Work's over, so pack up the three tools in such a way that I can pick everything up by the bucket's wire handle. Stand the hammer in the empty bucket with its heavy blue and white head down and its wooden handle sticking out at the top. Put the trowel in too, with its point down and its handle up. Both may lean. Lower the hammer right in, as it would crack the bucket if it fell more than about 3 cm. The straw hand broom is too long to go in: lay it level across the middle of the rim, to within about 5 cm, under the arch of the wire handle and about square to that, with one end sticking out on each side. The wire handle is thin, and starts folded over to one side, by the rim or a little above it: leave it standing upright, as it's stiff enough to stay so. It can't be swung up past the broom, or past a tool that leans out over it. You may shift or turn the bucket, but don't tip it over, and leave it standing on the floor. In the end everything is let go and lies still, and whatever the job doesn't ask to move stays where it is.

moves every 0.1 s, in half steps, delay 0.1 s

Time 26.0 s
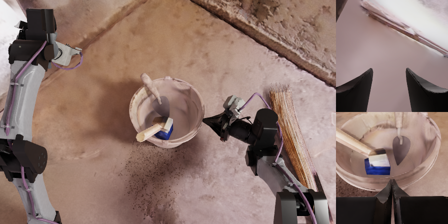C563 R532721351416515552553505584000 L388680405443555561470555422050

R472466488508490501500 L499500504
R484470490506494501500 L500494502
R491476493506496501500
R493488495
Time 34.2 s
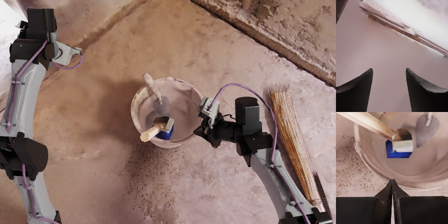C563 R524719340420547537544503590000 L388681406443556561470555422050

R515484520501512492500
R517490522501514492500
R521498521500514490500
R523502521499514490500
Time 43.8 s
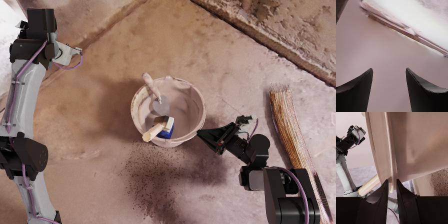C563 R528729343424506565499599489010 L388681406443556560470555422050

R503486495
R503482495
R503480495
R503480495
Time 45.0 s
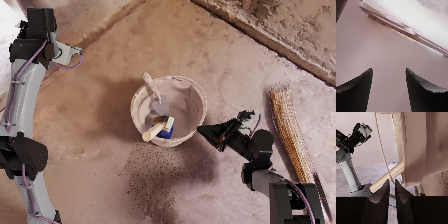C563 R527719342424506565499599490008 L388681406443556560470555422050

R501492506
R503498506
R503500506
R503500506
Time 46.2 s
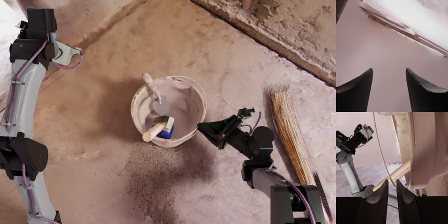C563 R527717344424507565500599489013 L388681406443556560470555422050

R488476512519498479510
R488470512524496472507
R484454515532496459510
R482444517537496450506
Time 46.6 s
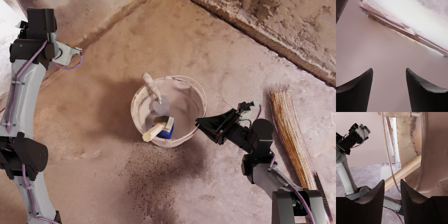C563 R525714346424512564510599492025 L388681406443556560470555422050

R471430523540496443508
R464420530537498438505
R451424538531502437506
R446426545527504437500
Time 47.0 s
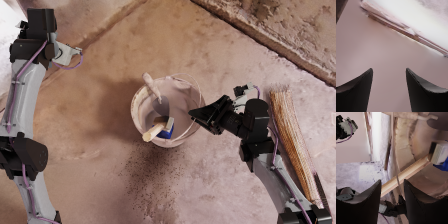C563 R518703348428530562540592501035 L388681406443556560470555422050

R436442548523506438500
R433462554515508441500
R430498557508510444500
R432522559502512447500
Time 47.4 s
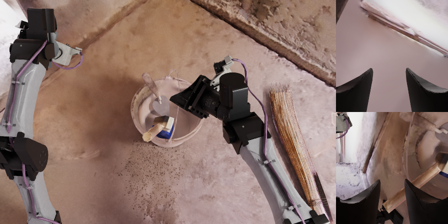C563 R506689351437543565562578509036 L388681406443556560470555422050

R453532552500512460500
R470530543501510469500
R491530532499508482500
R498528525500506488500
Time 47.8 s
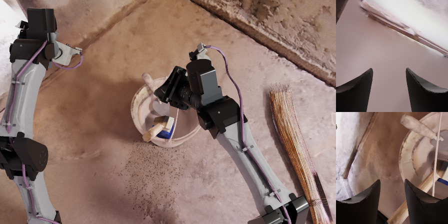C563 R498689356448553567576565507036 L388681406443556560470555422050

R498534516497502492500
R496536513495500493500
R494536511495498495500
R492536511495498495500
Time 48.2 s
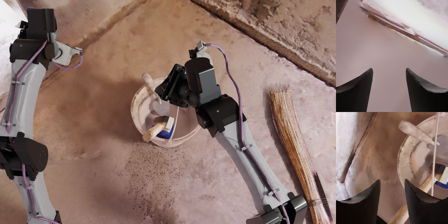C563 R498688358451554569577563506036 L388681406443556560470555422050

R493532509495498497500
R495520505
R496506501
hold
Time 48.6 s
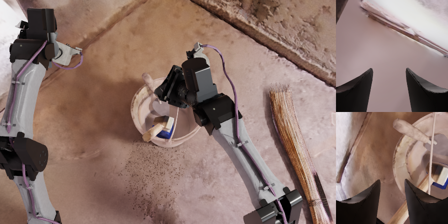C563 R498692359451556567578562505036 L388681406443556560470555422050

hold
hold
hold
hold
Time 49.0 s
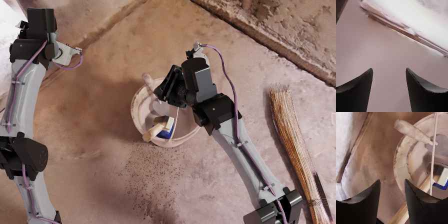C563 R497692359451556567578562506036 L388681406443556560470555422050

R510488486507488493494
R520470473516476485494
R539462474525462480485
R557454477533452477489
R576462497539446476484
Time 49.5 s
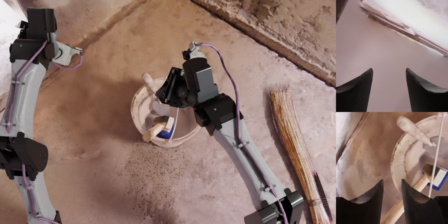C563 R499691358447555565581555519024 L388681406443556560470555422050

R585478512541442474490
R578494519540438472489
R568500522542436471495
R545514519542434471492
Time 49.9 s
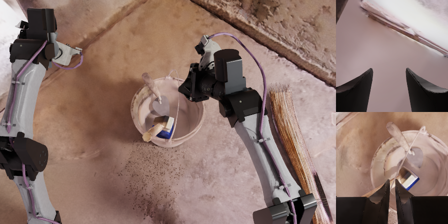C563 R515690362437551559578536551003 L388681406443556560470555422050

R530530512542434471500
R510538502543434473500
R499540496541438476500
R481540493532450481500
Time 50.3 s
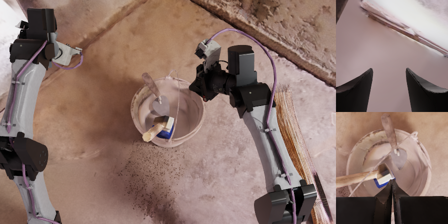C563 R520695365428550549562513578000 L388681406443556560470555422050

R467546493522462487500
R451536495511476492500
R434526492501484496500
R432512492495492497500
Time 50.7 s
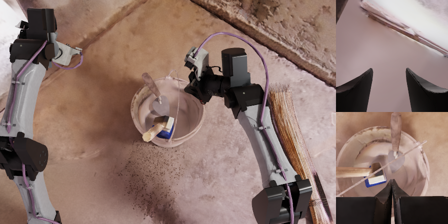C563 R513700365424550542549501587000 L388681406443556560470555422050

R439498501497498494500
R460488504
R472486504
R488492504
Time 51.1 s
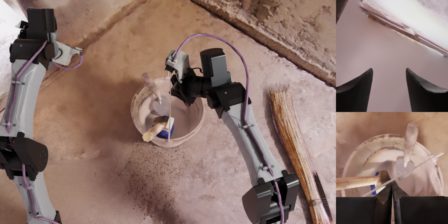C563 R504700365425552540546499589000 L388681406443556560470555422050

R496496503494504501500
R500498500494504501500
hold
R500496500
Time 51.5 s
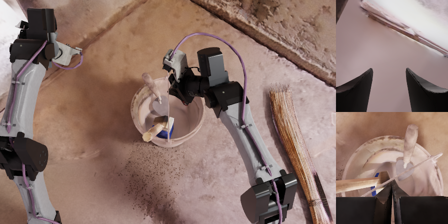C563 R504700365426553541547499588000 L388681406443556560470555422050

R498496498
R498496498
hold
hold
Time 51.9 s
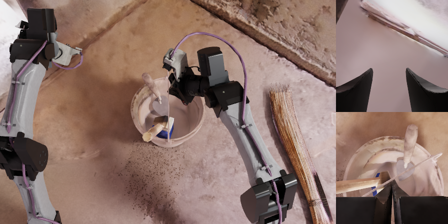C563 R504700365426553541548500588000 L388681406443556560470555422050

hold
R532508499500500500518
R562518497498502500518
R605530486498508498540
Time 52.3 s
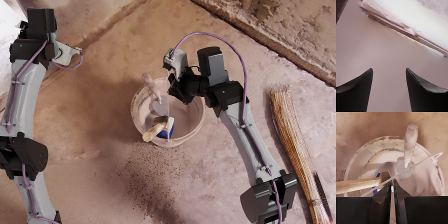C563 R505702365426554539549503587017 L388681406443556560470555422050

R641522481500514498540
R655500469504520497540
R650488461508520499537
R647492456508522497526
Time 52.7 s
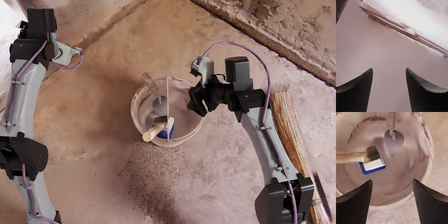C563 R526709363432559545559507581068 L388681406443556560470555422050

R647504454503524495512
R648512451501528496500
R648516451501528496500
R648516449503530493500
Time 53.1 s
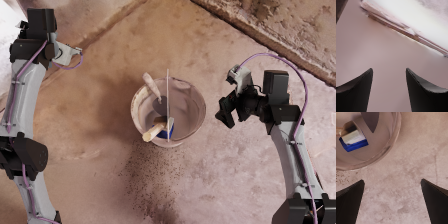C563 R554712355444561555574507567086 L388681406443556560470555422050

R646516450503530493500
R644518448503530491500
R644520448503530491500
R642526446503530491500
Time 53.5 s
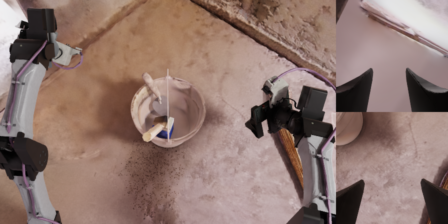C563 R576716349455564563585507553086 L388681406443556560470555422050

R642528446503530491500
R636536447500528490500
R632540448500528490500
R616562452500524490500
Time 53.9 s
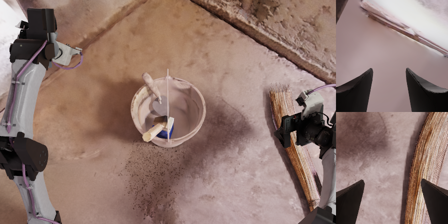C563 R602721341472565570594505533086 L388681406443556560470555422050

R605586456497522492500
R567602464493514497500
R540606470494508499500
R515580476
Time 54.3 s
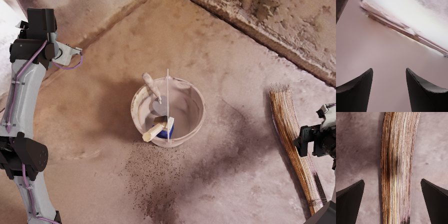C563 R616734337483566573598501522086 L388681406443556560470555422050

R503556479
R499532482
R502522484
R502518484
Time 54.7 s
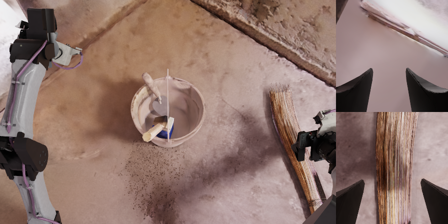C563 R616738336483566573598501522086 L388681406443556560470555422050

R502518484
R502518484
R502518484
R500512488
R499506494
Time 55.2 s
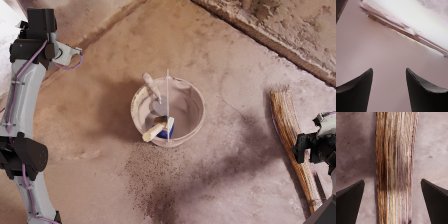C563 R616741334483567572598502522086 L388681406443556560470555422050

hold
hold
R500496500
R500496500
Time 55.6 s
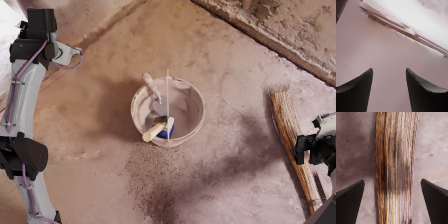C563 R616741334482567572597501522086 L388681406443556560470555422050

R498496500
R498496500
R498496500
R498496502
R498496502
R498496502
R500496500
R500496500
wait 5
R503528504
R505558507500502500500
R500582502
R495600495491502507500
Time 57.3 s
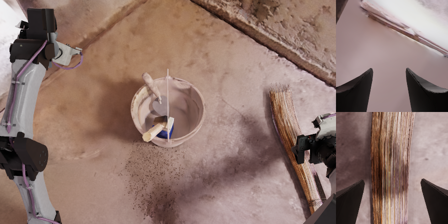C563 R618743336485564575597497522086 L388681406443556560470555422050

R492590489489502510500
R493572491491502507500
R495550495493502505500
R495540495493502505500
